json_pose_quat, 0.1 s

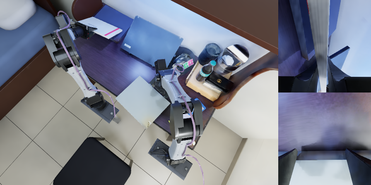R 285 12 25, 26 -5 -97, -16 -99 1, 86. L 355 572 109, 87 7 -49, 49 7 87, 12. Camera -17 -47 853, 25 18 -95, 58 -81 0
{"right": {"position": [0.285, 0.012, 0.025], "rotation": [0.016, 0.988, -0.078, 0.131], "gripper": 0.086}, "left": {"position": [0.355, 0.572, 0.109], "rotation": [0.347, 0.575, 0.645, 0.365], "gripper": 0.012}}

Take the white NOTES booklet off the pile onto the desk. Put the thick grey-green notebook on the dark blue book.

{"right": {"position": [0.277, 0.012, 0.023], "rotation": [0.014, 0.991, -0.069, 0.117], "gripper": 0.087}, "left": {"position": [0.357, 0.567, 0.126], "rotation": [0.357, 0.576, 0.631, 0.377], "gripper": 0.000}}
